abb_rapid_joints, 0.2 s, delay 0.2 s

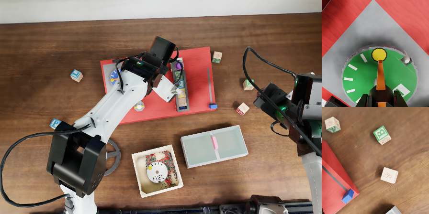R joints -7 62 62 -54 0 33, 289 -286 230, 60 -7 -80, -50 -82 -30, 88. L joints -31 113 93 -44 -16 104, 435 50 132, 50 2 -87, -68 63 -37, 17. Camera 34 36 895, 36 -2 -93, -4 -100 1
T_ROB_R: MoveAbsJ [-6.8,62.4,62.4,-53.6,0.1,32.6], vmax, fine, tool0;
T_ROB_R: g_MoveTo 87.7;
T_ROB_L: MoveAbsJ [-30.8,112.6,93.4,-44.2,-15.9,104.3], vmax, fine, tool0;
T_ROB_L: g_MoveTo 17.5;

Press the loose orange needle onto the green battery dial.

T_ROB_R: g_MoveTo 88.1;
T_ROB_L: MoveAbsJ [-30.5,114.0,93.7,-43.3,-15.9,105.3], vmax, fine, tool0;
T_ROB_L: g_MoveTo 0.0;
